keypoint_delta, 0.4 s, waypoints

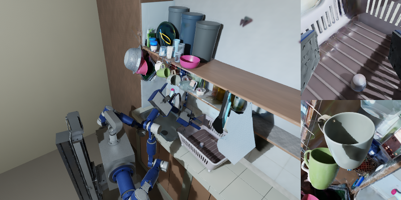R 129 623 1029, 50 -29 82, 64 76 -12, 85. L 362 913 1001, 85 45 -28, -32 1 -95, 57. Base. Head 13 15. Camera 765, 0 56 83, 100 0 0

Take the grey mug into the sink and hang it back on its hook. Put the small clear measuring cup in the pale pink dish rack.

done
